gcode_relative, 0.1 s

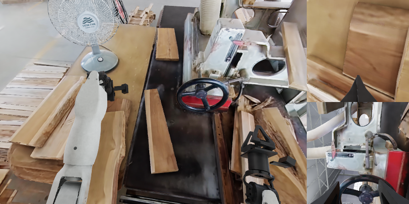R 493 -221 207, 100 0 9, 9 -1 -100, 52. L 581 430 95, 32 10 -94, -87 -36 -34, 0. Base. Head 16 52. Camera 142 73 715, 59 16 -79, 27 -96 0

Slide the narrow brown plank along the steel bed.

T2 G91 G1 X11.3 Y-8.1 Z-0.9 A-0.7 B0.9 C-0.1 S0.0
